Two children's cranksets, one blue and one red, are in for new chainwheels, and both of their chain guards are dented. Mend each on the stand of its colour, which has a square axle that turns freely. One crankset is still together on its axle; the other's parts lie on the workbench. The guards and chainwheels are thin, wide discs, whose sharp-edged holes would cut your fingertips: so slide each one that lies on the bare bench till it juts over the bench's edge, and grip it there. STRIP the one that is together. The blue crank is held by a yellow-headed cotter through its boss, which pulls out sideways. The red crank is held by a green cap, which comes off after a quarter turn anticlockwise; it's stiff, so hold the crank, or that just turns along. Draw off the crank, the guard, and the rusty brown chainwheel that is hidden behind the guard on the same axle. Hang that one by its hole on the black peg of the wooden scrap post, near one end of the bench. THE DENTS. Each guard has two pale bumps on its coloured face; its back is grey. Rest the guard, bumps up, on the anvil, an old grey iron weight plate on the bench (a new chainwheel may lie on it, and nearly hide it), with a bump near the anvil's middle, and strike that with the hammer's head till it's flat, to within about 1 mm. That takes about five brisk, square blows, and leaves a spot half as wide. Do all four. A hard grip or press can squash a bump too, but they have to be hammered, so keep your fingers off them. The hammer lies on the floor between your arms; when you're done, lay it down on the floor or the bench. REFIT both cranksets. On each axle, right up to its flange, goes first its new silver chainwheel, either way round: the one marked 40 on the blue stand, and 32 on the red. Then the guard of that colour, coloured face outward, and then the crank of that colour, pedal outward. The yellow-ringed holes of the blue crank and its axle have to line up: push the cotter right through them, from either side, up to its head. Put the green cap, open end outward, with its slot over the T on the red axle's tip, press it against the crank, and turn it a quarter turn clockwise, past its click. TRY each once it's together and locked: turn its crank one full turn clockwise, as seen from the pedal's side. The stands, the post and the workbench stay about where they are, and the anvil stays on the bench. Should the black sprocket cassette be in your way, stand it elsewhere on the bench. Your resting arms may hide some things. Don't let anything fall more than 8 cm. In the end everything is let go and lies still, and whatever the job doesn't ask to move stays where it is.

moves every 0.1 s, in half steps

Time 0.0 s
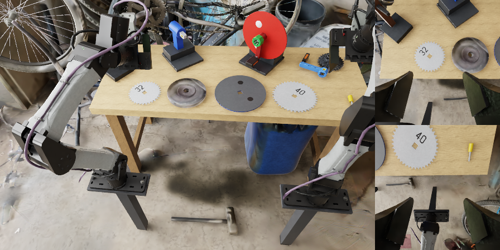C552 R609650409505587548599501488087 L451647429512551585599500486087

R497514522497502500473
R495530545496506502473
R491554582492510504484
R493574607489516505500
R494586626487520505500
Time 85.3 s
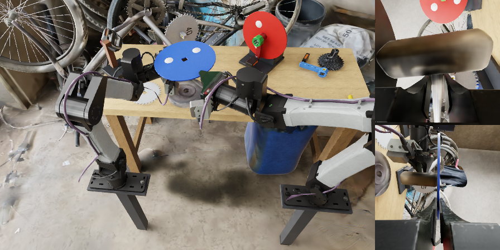C552 R499646408421508561490400500004 L483666455592502540491598516020

R555450546503534520497 L498504503
R548452536506530516497 L498502503
R537454524507524515497 L499502502
R525458513508516513497
R519466508507512510497
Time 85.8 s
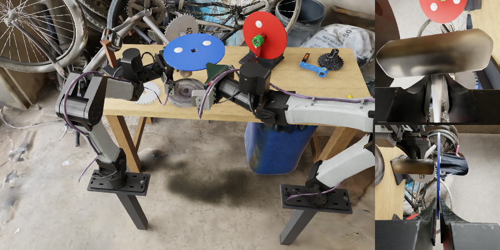C552 R504643413429505570495400502004 L483666456592502540491598516020

R511476505507508507497
R505484503507504505497
R500490500
R498496499
R497502498
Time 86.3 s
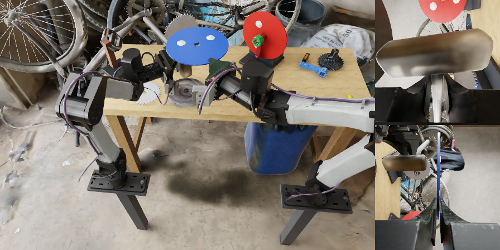C552 R506640414431500572499400499004 L483666456592502540491598515020

R497504498
R497506498
R497508498
R497508498
R497508498
R497508498
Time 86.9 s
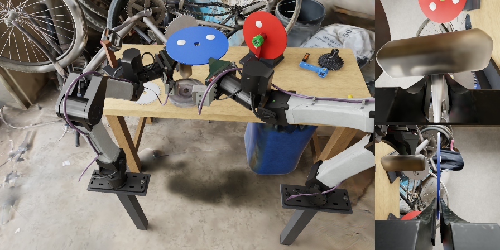C552 R506639414431500572499400498004 L483666456592503540491599514020

R497508498
R498508499
R498508499
R520506482504506505497
R541504466509514511497
R571514455514524515497
R589512450518532520497
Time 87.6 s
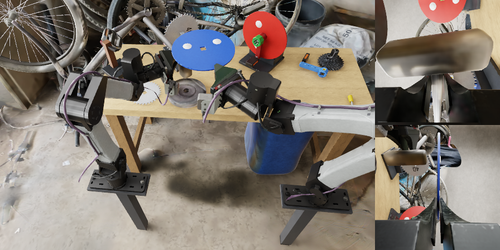C552 R511642408434495575502400494004 L483666456592503540491599514020

R595530467514540518497
R594548478510544517497
R579570495503544510497
R568588501497542505497
R545596512493538500497
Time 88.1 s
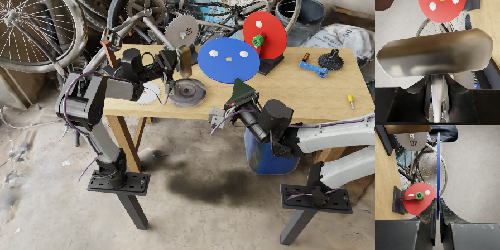C552 R526653404453487587506401488004 L483666456592503540491599514020

R526610518488532496497
R510618524486528492497
R502618526486524492497
R489614529486518495497
R481610531485516497497
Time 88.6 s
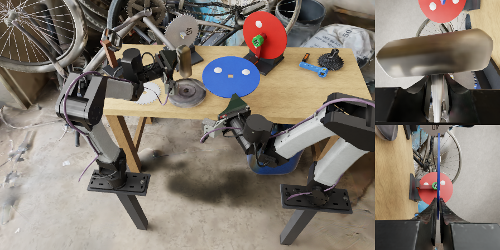C552 R525675409465496593496400495004 L483666456592503540491599514020

R466598535486512500497
R451582541488510504497
R433562546491504509497
R423554546494500508497
R420548541495496507497
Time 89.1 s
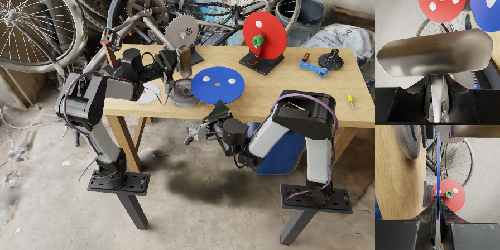C552 R512687416467500594496400499004 L483666456592503540491599514020

R416544539497492505497
R419540521496492502497
R421540505494492501497
R424542493492494497497
R422546486492496494497
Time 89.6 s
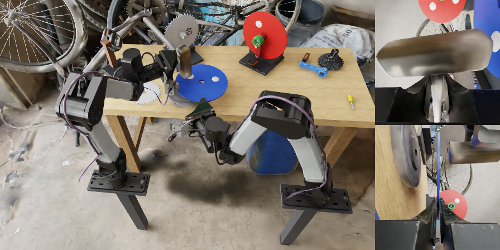C552 R498687420464496593502400497004 L483666456592503540491599514020

R422554482490498490497
R429560486489500487497
R453570491489504485497
R470574494489504485497
R488580496490504483497
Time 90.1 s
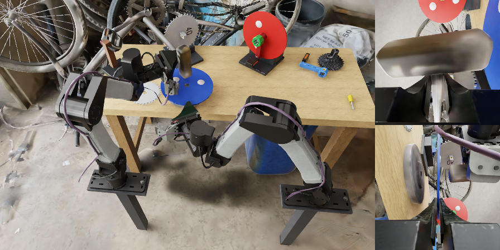C552 R486689418462496593504400497004 L483666456592503540491599514020

R495582497489504485497
R495572497490504486497
R495558497493502490497
R495548497493502493497
R495542497493502493497
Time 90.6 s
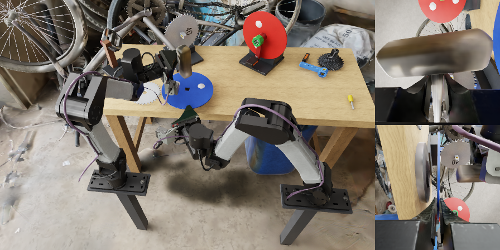C552 R486693418463498593500400498004 L483666456592503540491599514020

R495542497493502493497
R495542497493502493497
R496540495493502493497
R498530496495502494497
R500518497496500495497
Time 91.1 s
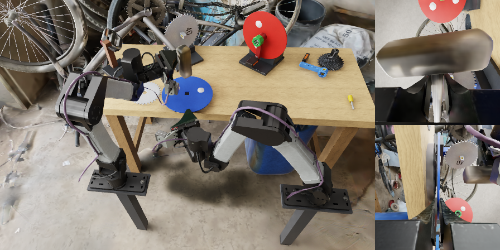C552 R486698417464501593498400501004 L483666456592503540491599514020

R500506500
hold
hold
R502502501500500497516
R502502501500500497516
R502502501500500497513
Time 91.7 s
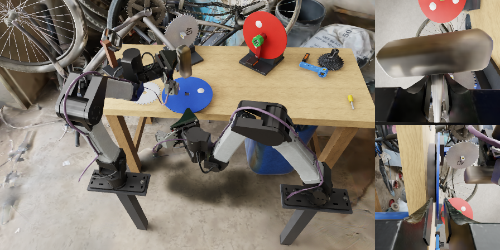C552 R485699417464502593498400501018 L483666456592503540491599514020

hold
hold
hold
R508500503500510500500
R515500506500522500500
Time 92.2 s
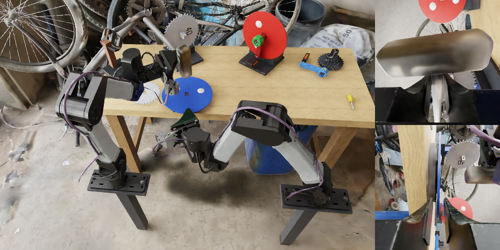C552 R486698418465502594498400501019 L483666456592503540491599514020

R521500508500530500500
R524508507498536499500
R528520505498538496500
R531524505496540495500
R533520506498538496500
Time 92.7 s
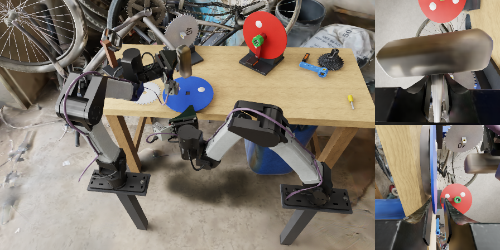C552 R489697420486501599500400501019 L483666456592503540491599514020

R534518504498538496500
R526518501498528496500
R519518501497518493500
R513518499497510493500
R507518500497506493500
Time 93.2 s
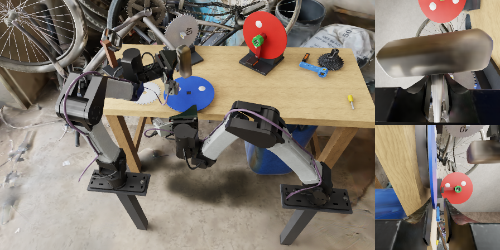C552 R492697421498501600501400501019 L483666456591503540491599514020

R504516501499504494500
R504516501499502494500
R504514501
R503510500
R502504501
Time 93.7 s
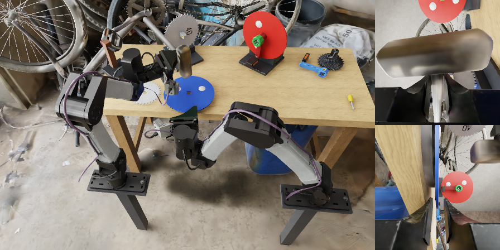C552 R492699421500501600499400501019 L483666456591503540491599514020

R502504501
hold
hold
hold
hold
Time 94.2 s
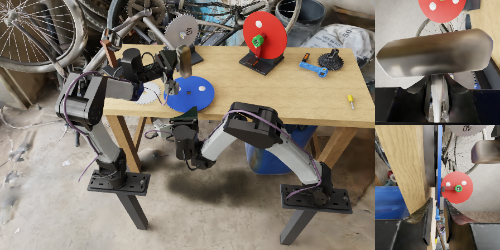C552 R493699421500501600498400501019 L483666456591503540491599514020

R504498505 L501500498
R507498510 L504500498
R506498509
R504498508
R504498508500498500482
R503500507500498500482
R504498505500498500492
R504500505
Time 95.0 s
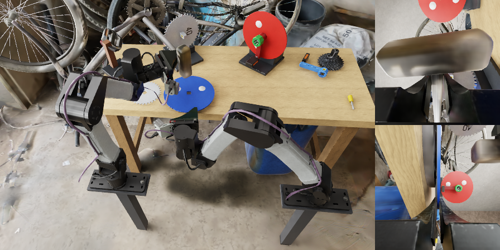C552 R493699421500501600498400501004 L482666456591503541491599514020

R504500505
R502500504
hold
hold
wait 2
R512480504498492499497
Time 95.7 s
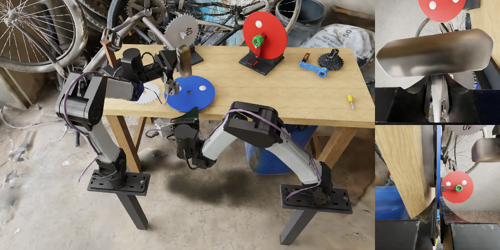C552 R493699421500501600499400501004 L482666456591503541491599514020

R524462507498484499497
R544460514501472498497
R555460519500464503497
R555468522503458507497
R554474521505454511497
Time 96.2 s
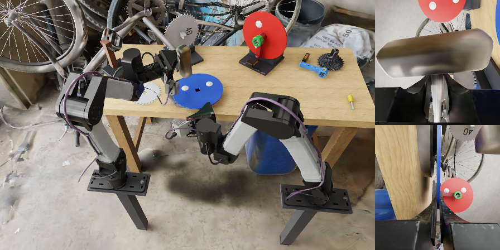C552 R506697425482504598493400503004 L483666456591503541491599514020

R536488515506458512497
R520496509505462511497
R499502502504474508497
R490508497504482505497
R482506495502488504497
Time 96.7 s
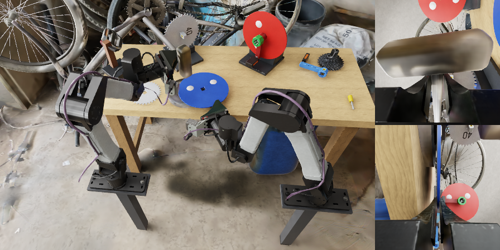C552 R513698427468502595497400501004 L483666456591503541491599514020

R482504495503490502497
R485502494502492501497
R486502495502492501497
R486502495502494501497
R486502495502494501497
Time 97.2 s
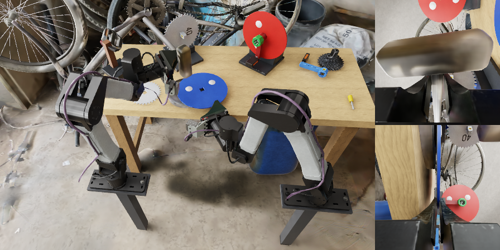C552 R512699427466502594498400501004 L483666456591503541491599514020

R488502496
R490500497
R494500498
R496500499
hold
